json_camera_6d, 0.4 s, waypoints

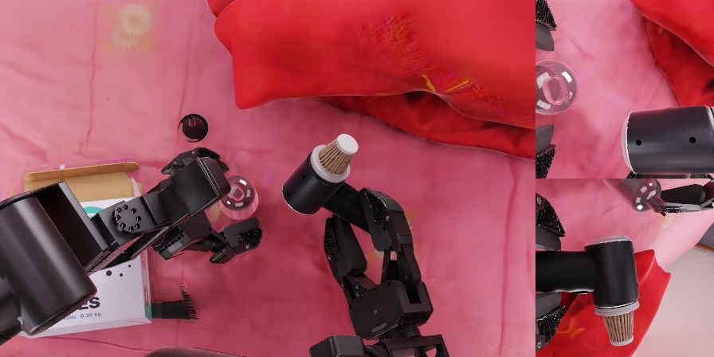R 105 34 911, -27 -87 42, 56 -50 -66, 41. L -34 20 972, 57 -19 80, 50 85 -15, 72. Camera 994, 0 -19 -98
{"right": {"position": [0.105, 0.034, 0.911], "rotation": [-0.780, -0.055, -0.623, 0.563, -0.497, -0.661], "gripper": 0.041}, "left": {"position": [-0.034, 0.020, 0.972], "rotation": [0.654, -0.486, -0.580, 0.498, 0.854, -0.153], "gripper": 0.072}}

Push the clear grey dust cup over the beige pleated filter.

{"right": {"position": [0.105, 0.034, 0.911], "rotation": [-0.781, -0.054, -0.622, 0.562, -0.495, -0.662], "gripper": 0.000}, "left": {"position": [-0.034, 0.020, 0.972], "rotation": [0.657, -0.489, -0.573, 0.498, 0.853, -0.157], "gripper": 0.032}}
